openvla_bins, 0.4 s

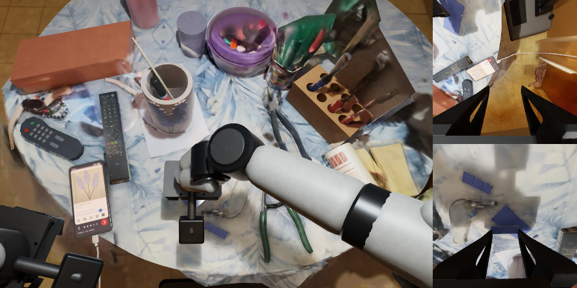R -46 91 594, -5 33 94, -100 -1 -5, 48. L -241 156 405, -5 35 93, -23 91 -35, 60. Camera 638, 5 -35 -94

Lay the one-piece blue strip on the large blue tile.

127 126 130 128 128 128 122 128 128 128 128 128 128 170
